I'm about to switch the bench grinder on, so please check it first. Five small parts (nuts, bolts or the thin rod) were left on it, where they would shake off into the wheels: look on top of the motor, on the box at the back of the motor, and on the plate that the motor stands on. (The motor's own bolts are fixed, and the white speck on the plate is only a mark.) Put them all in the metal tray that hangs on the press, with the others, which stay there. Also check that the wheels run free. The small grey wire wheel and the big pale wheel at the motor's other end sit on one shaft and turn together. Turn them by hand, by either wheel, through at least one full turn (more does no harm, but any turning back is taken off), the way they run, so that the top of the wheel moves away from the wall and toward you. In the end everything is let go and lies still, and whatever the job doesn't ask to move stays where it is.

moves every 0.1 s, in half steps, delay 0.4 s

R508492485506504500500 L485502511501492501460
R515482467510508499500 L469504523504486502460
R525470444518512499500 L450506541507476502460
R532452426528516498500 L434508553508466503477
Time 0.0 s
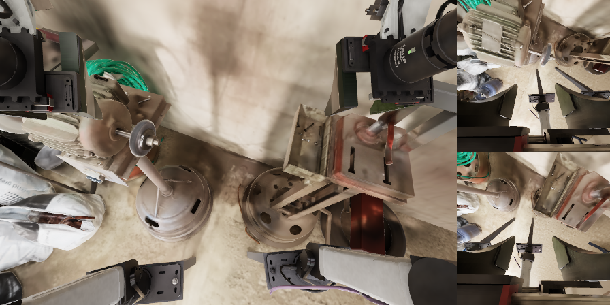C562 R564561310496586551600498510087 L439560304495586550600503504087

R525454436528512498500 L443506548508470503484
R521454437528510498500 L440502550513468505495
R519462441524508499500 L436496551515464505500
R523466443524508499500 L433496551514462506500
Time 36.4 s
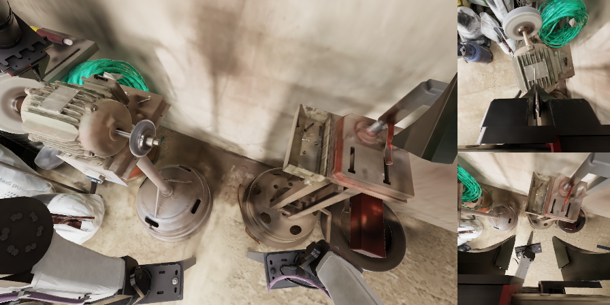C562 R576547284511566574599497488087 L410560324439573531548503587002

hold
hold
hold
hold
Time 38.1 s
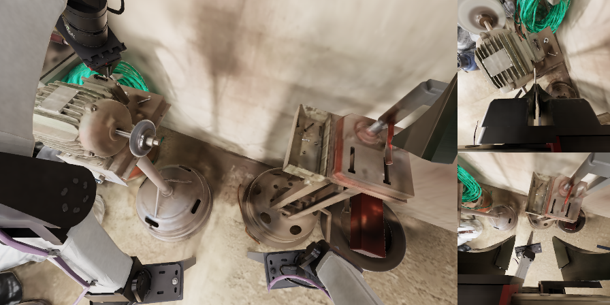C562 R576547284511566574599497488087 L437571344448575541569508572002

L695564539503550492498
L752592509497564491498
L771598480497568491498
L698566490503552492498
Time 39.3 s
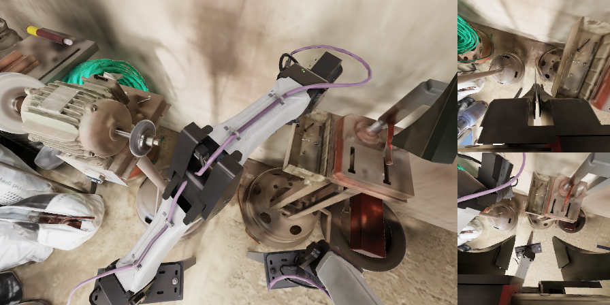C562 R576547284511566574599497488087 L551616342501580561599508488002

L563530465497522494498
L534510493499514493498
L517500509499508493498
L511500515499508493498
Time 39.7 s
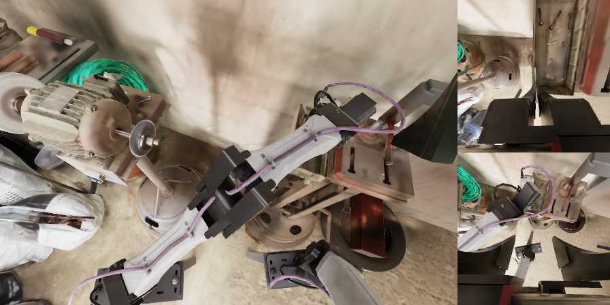C562 R576547284511566574599497488087 L571625329512580559595507471002

L509500513499508493498
L507504513497508494498
L505504512499506496498
L501506507
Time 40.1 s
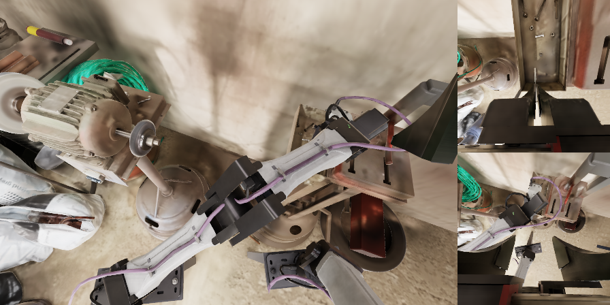C562 R576547284511566574599497488087 L576628324516580558594506465002

L501506501
L500508497
L499506496
L499506496
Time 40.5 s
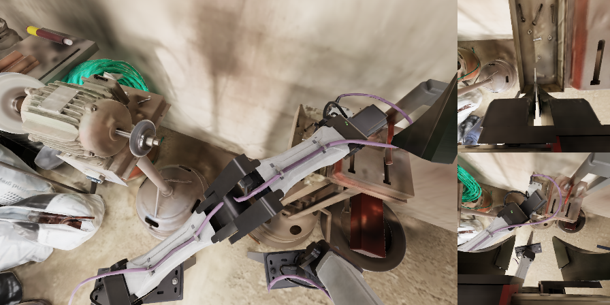C562 R576547284511566574599497488087 L577627326519580557593504463002

hold
hold
L498514504
L500528508503498500498
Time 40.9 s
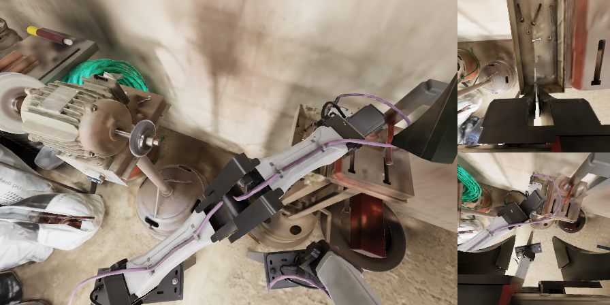C562 R576547284511566574599497488087 L578628326520580556592503462002

L501554518504498499498
L505572528506498497498
L507566534507498496498
L510564537507498496498
L507564534506498497498
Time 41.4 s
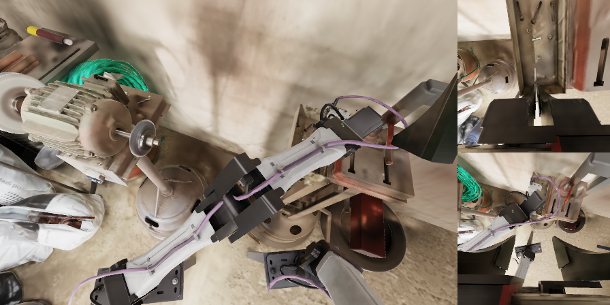C562 R576547284511566574599497488087 L577632325520581556592504462002

L507556529
L508546526
L509526524504500496498
L512508524506500495498
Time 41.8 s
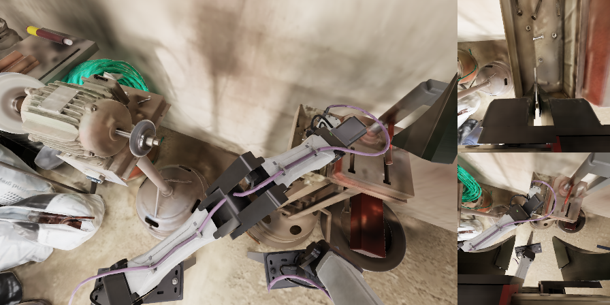C562 R576547284511566574599497488087 L578641329520579557593504462002

L512492522507500493514
L512486519507498493512
L511488515506498495510
L505490512
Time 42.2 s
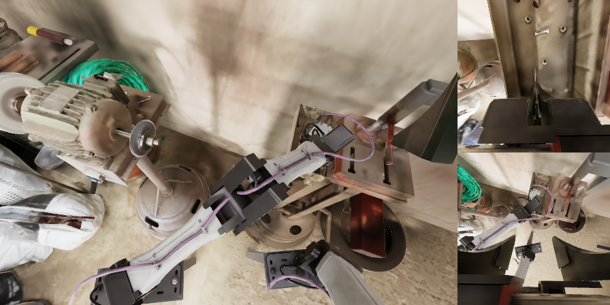C562 R576547284511566574599497488087 L577651330519580557592505462002

L505490512
L504492510
L504478510
L503466509
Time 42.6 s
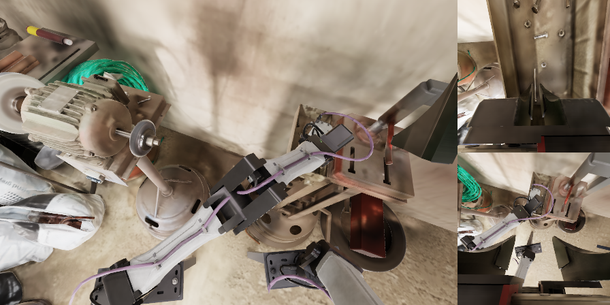C562 R576547284511566574599497488087 L579651331520579558592504462014

L496452501
L486446491
L472424479497498506512
L468392472498498504512
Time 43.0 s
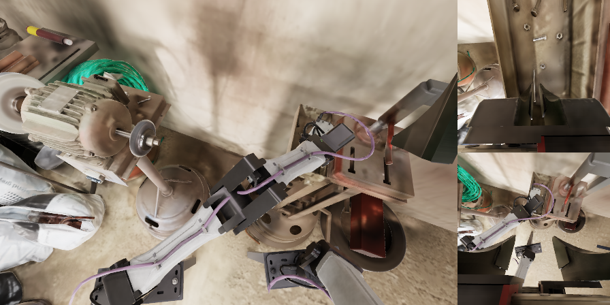C562 R576547284511566574599497488087 L580649332522578559592503462014

L467370473500496503508
L472356479
L478388482
L478430482
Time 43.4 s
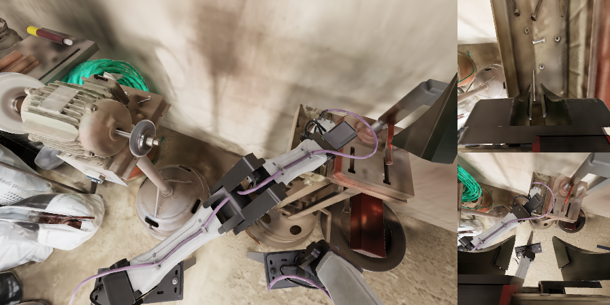C562 R576547284511566574599497488087 L578647331520579558592504462025

L478462482
L479476484498496504500
L484470485
L486466488
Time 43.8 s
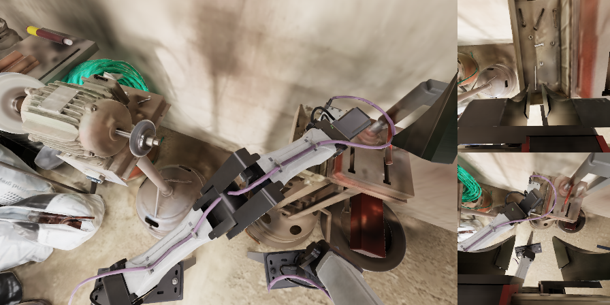C562 R576547284511566574599497488087 L577632330523577560593502462025

L492456494
L496458498503496497500
L499476499
hold
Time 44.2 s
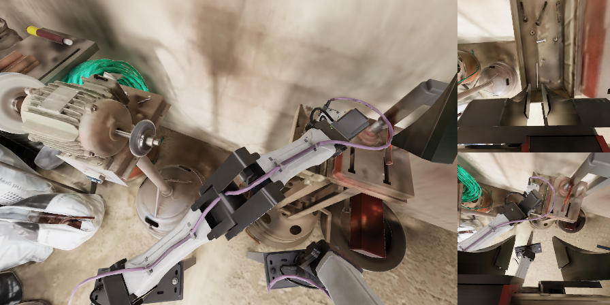C562 R576547284511566574599497488087 L575634329520579558592504462025

L500510497
L503508500
L506508500
L506506500
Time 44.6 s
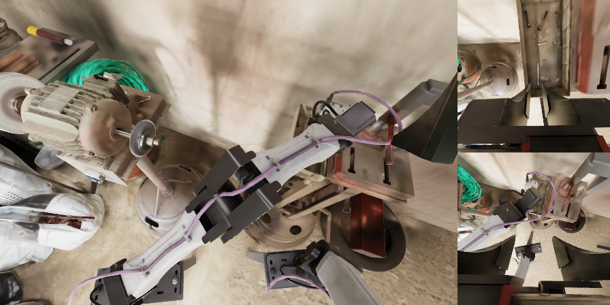C562 R576547284511566574599497488087 L574627329520578560593504464025

L506508500
L503512500
L503514500
L501514499
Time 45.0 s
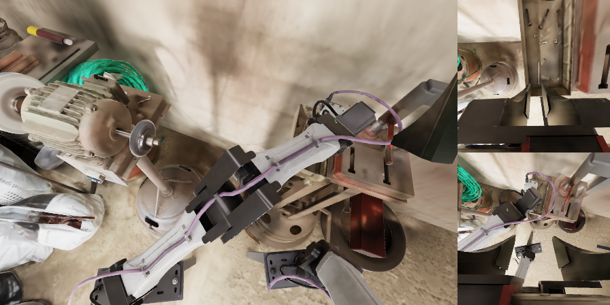C562 R576547284511566574599497488087 L574627329519578560593504464025

L501516499
L500518497
L500518497
L500516497
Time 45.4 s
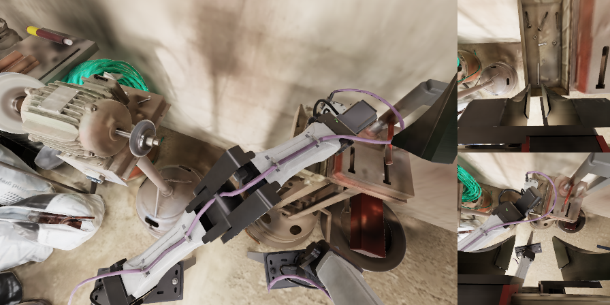C562 R576547284511566574599497488087 L574626329520577560593503464025

L500510497
L501504499
hold
hold
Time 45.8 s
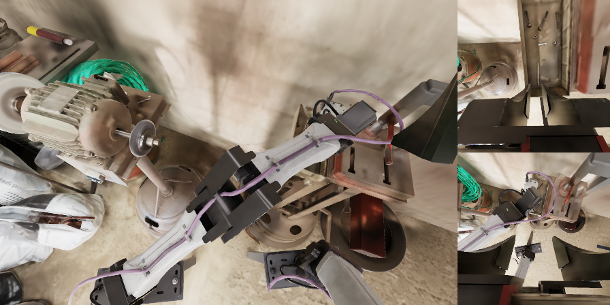C562 R576547284511566574599497488087 L574627329520578560593504464025

L490496512500496500500
L457484545501486499500
L406464590501470499500
L339440641504450499500
L263412683507430499500
L308410640509444497500
L279378629511438498500
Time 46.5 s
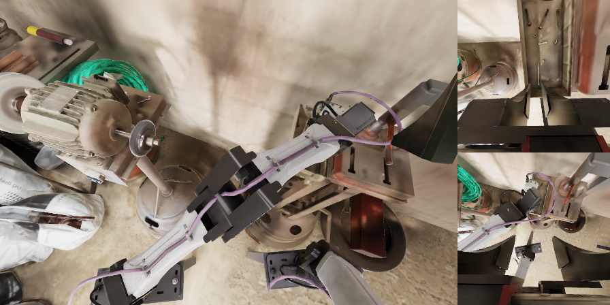C562 R576547284511566574599497488087 L572628331518578560594504466025

L245346614516430496500
L309356574516448496500
L243344576517432498500
L317376542514452501500
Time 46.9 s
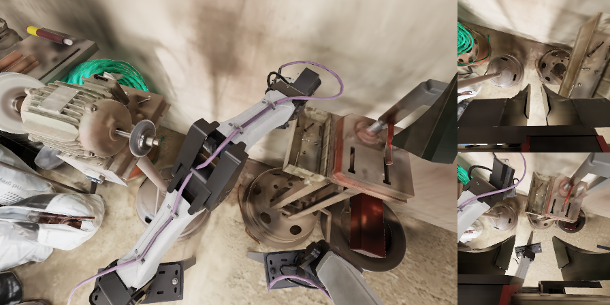C562 R576547284511566574599497488087 L541627356497579561600507495025

L263370527513440502500
L205362506514428503500
L265374494513442502500
L226358476517432503500
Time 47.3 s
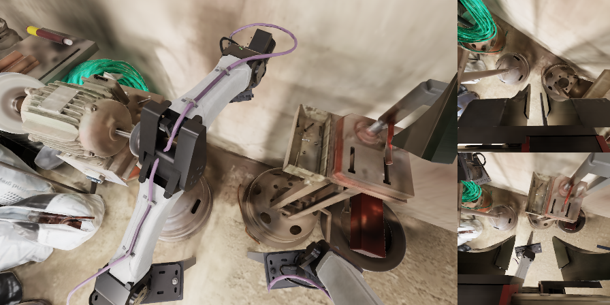C562 R576547284511566574599497488087 L507614371478576561596506526025

L328388468514456503500
L315388445513450505500
L293384428511444506500
L337396433511456506500
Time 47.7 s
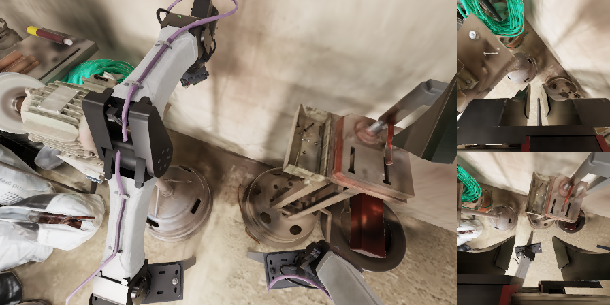C562 R576547284511566574599497488087 L467603375459574553583507556025

L326392422512452508500
L361398419511460506500
L401414429508470506500
L440430447507480504500
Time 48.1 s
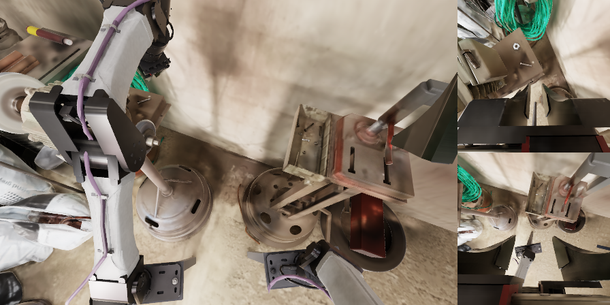C562 R576547284511566574599497488087 L438595371446572542567507574025

L466438461507488504500
L483442470508492503500
L485444473508494503500
L485444473508494503500
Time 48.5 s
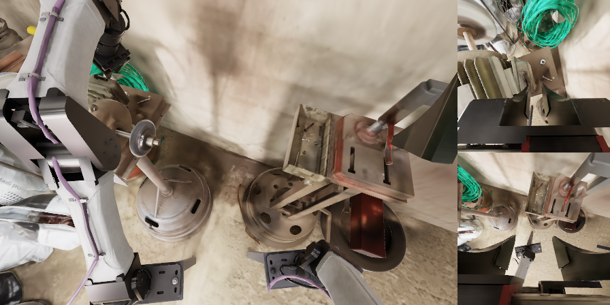C562 R576547284511566574599497488087 L417588363437570533552506585025

L485444473508494503500
L487448477508494503500
L486460483507496502500
L492482491
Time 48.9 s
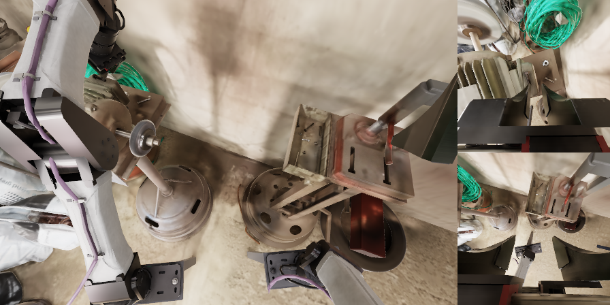C562 R576547284511566574599497488087 L416587362436570531550507586025

hold
L501510501
L503510503
L503510503
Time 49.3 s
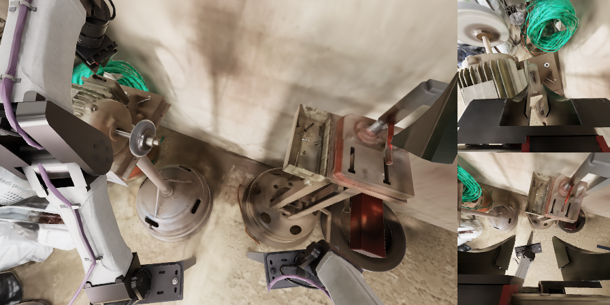C562 R576547284511566574599497488087 L414580359435568533548504588025

L503510503
L503510503
L503510503
L503508503
L503508503
L503508503
L503506503
L501504504
L501502504
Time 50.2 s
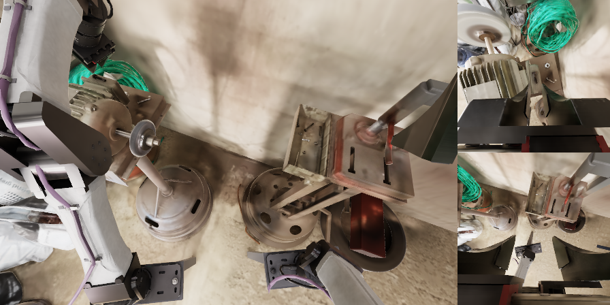C562 R576547284511566574599497488087 L414579358434568533547503588025

L501502504
L500506506
L498512504
L494524505
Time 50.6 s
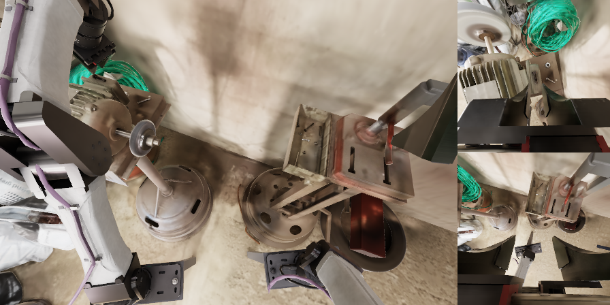C562 R576547284511566574599497488087 L414580358434568532547504588025

L490526507503504500500
L486512508507504502500
L483496511513504502500
L480502513511504500500
L480512513508504500500
L478518512
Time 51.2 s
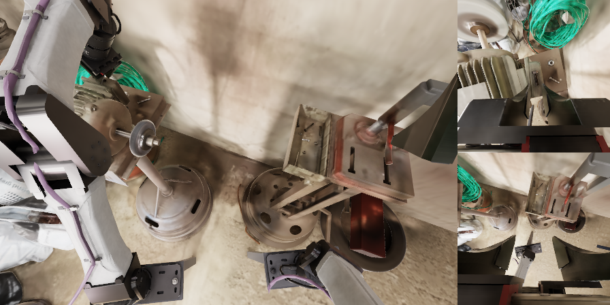C562 R576547284511566574599497488087 L414588358435570529548508588025

L480526511
L481526509
L483526505
L486522499494502497500
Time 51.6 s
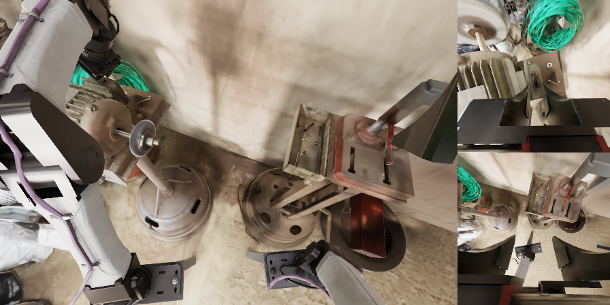C562 R576547284511566574599497488087 L413588359434568533548505587025

L489520497493502498500
L489518497493502498500
L489518497492502500500
L490520495493500498491
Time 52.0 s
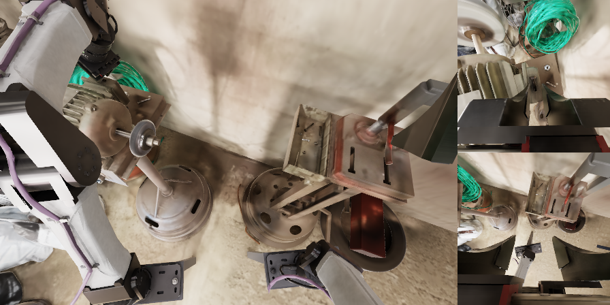C562 R576547284511566574599497488087 L412589360434567535548501587025

L490524495493500498491
L492522497494500500477
L496522496494500500482
L502524496492500500492
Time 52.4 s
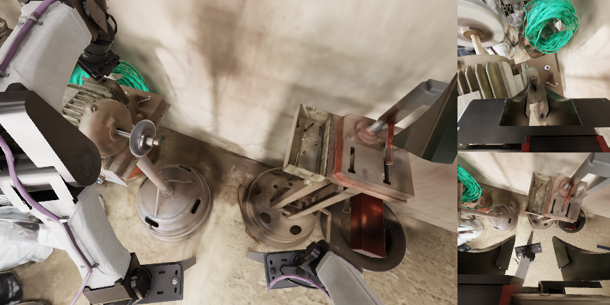C562 R576547284511566574599497488087 L411589360435567536549502587024

L502524493492500500493
L502524493492500500493
L503504494492500500493
L502484493492500500493
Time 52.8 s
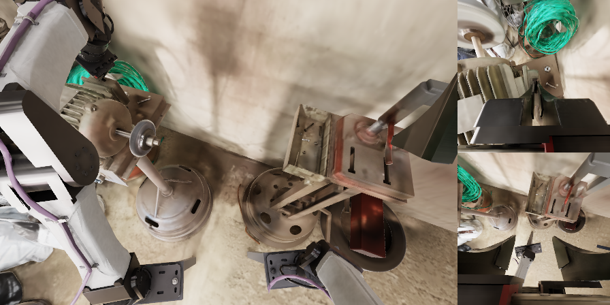C562 R576547284511566574599497488087 L410589361435567536549501587008

L504472493494500500493
L512462489
L519448485
L526432490
L530432491
L531440490
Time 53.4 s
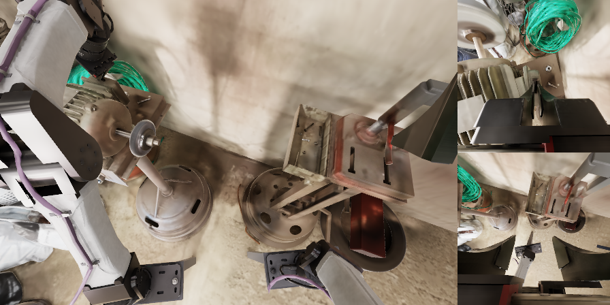C562 R576547284511566574599497488087 L410589360435568533549504587007

L529462490
L527474497
L523480501
L521476505507498502493
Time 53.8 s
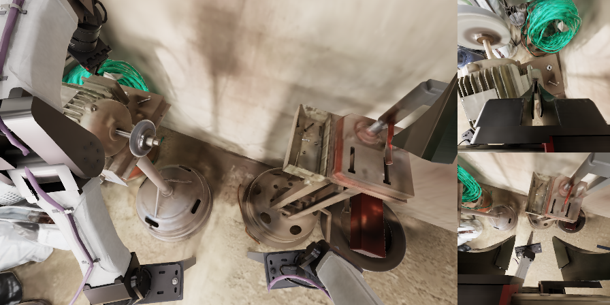C562 R576547284511566574599497488087 L410582358435569533549504587007

L521472508510498502493
L519470509510498502493
L517474506508498503493
L507484502506498503493
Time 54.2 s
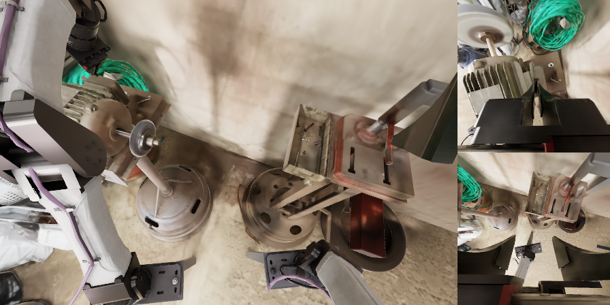C562 R576547284511566574599497488087 L411581357436570531549507587007

L499496499
L497498497
L497500497
hold
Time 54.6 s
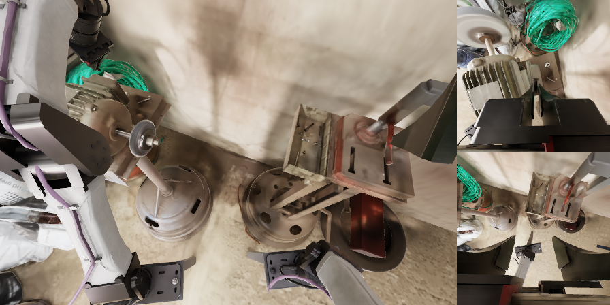C562 R576547284511566574599497488087 L414578358436569534550504587007

hold
L499492501
L499490501
L507492507504502499493
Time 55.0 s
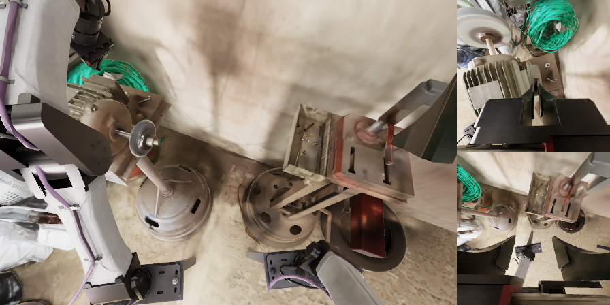C562 R576547284511566574599497488087 L414578358435568533549504587007

L527500524504510499493
L565514549504522499493
L612530576506538497493
L661552602507554496493
L701580616504568496493
L738598617503580494493
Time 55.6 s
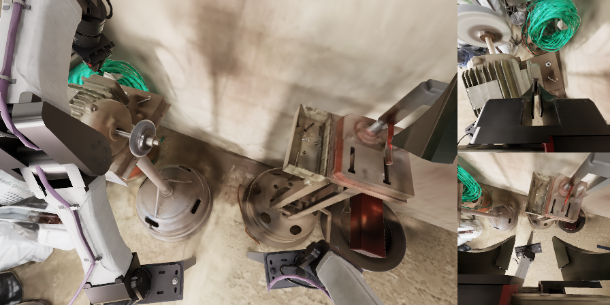C562 R576547284511566574599497488087 L415579358435569533549505587007

L674578590503562494493
L698578578506566495493
L734578566510576496493
L794592554513590496493
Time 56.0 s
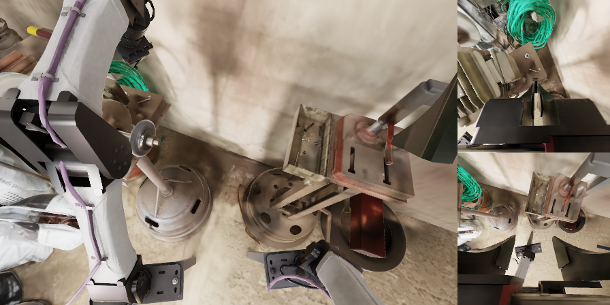C562 R576547284511566574599497488087 L440584370445567550569503573007

L742580540509574497493
L763584515510580496493
L769580490514584495493
L797588461519594496493
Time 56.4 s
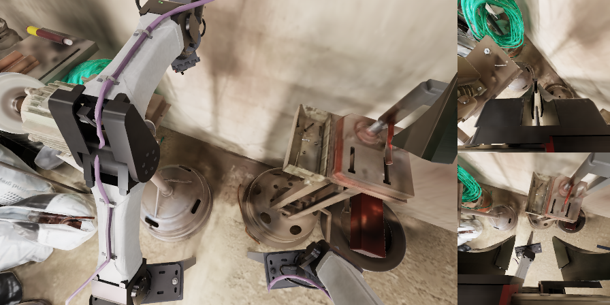C562 R576547284511566574599497488087 L472595379464566566588501547007

L733570466516574496493
L747570437517578495493
L739562419520578492493
L744566398522582491493
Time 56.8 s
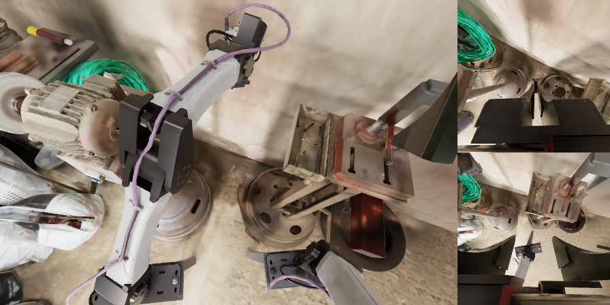C562 R576547284511566574599497488087 L514607378492564576599500510007

L681554422516564493493
L675554403516564493493
L656544401517560492493
L645542403519558491493
